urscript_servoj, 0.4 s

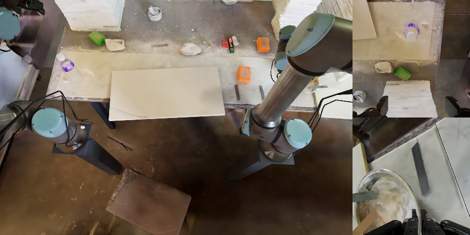R joints 71 -80 133 -144 -119 0, 388 -633 40, -16 -46 -87, 29 83 -48, 7. L joints 72 -127 112 -103 -81 -16, 372 561 424, 48 0 -88, 0 100 0, 88. Camera -311 -25 1015, 41 1 -91, 4 -100 1
servoj([1.2359, -1.3886, 2.3231, -2.5079, -2.0766, -0.0013]) # right
rq_move(234) # right
servoj([1.2574, -2.2145, 1.9539, -1.7962, -1.4218, -0.2785]) # left
rq_move(0) # left

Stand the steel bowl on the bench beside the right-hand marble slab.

servoj([1.2330, -1.3791, 2.3287, -2.5239, -2.0766, -0.0046]) # right
rq_move(167) # right
